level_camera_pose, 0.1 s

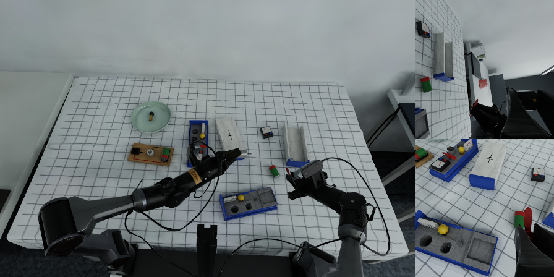R 283 761 358, -41 62 67, 86 1 51, 13. L 85 651 377, 82 8 56, 18 -98 -13, 24. Camera 928, 1 83 56, 100 -1 0
R571690339459562567586501551013 L521663344582508556518402487024

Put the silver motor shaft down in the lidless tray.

R571690340460562567586501551005 L527665344583519553535409478018
